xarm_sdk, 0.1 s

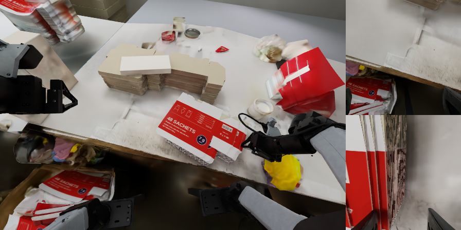R 169 -343 77, 20 16 -97, -53 -81 -25, 50. L 270 270 304, 47 0 -88, -2 -100 -1, 98. Camera 68 1 551, 50 -9 -86, -10 -99 5
right.set_servo_cartesian([168.6, -342.8, 77.1, -165.7, -4.5, -34.0])
right.set_gripper_position(436)
left.set_servo_cartesian([269.7, 270.1, 304.1, -179.5, -28.2, -1.3])
left.set_gripper_position(850)

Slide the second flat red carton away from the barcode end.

right.set_servo_cartesian([175.0, -339.7, 76.8, -165.7, -5.5, -32.3])
right.set_gripper_position(446)
left.set_servo_cartesian([269.7, 270.1, 304.2, -179.4, -28.3, -1.4])
